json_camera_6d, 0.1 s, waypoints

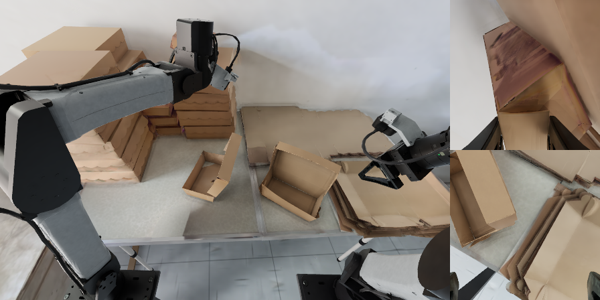R 351 36 454, -25 32 91, 84 -39 37, 94. L -77 -268 566, -11 -60 80, -52 72 47, 34. Camera 572, -3 -69 -72
{"right": {"position": [0.351, 0.036, 0.454], "rotation": [-0.476, -0.862, 0.174, 0.844, -0.392, 0.366], "gripper": 0.094}, "left": {"position": [-0.077, -0.268, 0.566], "rotation": [0.849, 0.360, 0.386, -0.516, 0.718, 0.466], "gripper": 0.034}}

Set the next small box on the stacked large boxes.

{"right": {"position": [0.351, 0.037, 0.454], "rotation": [-0.479, -0.861, 0.168, 0.841, -0.397, 0.367], "gripper": 0.094}, "left": {"position": [-0.076, -0.270, 0.566], "rotation": [0.858, 0.345, 0.380, -0.501, 0.723, 0.476], "gripper": 0.042}}
